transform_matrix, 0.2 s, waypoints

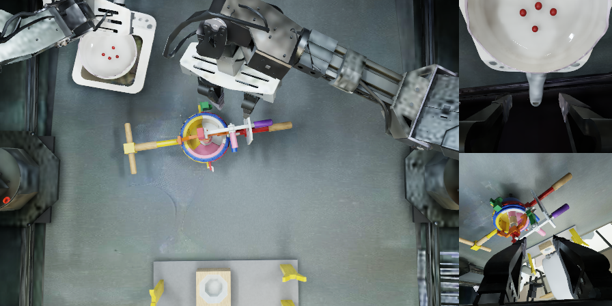R 118 -2 195, -34 -10 -94, -37 -90 23, 38. L 319 242 107, 49 -9 -87, 18 98 0, 51. Camera 0 7 849, 7 0 -100, 0 -100 0
right matrix: 0.864 -0.374 -0.338 0.118 -0.428 -0.899 -0.098 -0.002 -0.267 0.229 -0.936 0.195; gripper: 0.038
left matrix: -0.855 0.175 0.489 0.319 0.151 0.984 -0.089 0.242 -0.497 -0.002 -0.868 0.107; gripper: 0.051

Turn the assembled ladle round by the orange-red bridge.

right matrix: 0.700 -0.683 -0.209 0.106 -0.705 -0.708 -0.051 0.016 -0.113 0.183 -0.977 0.209
left matrix: -0.855 0.174 0.489 0.319 0.150 0.985 -0.089 0.242 -0.497 -0.003 -0.868 0.107; gripper: 0.050
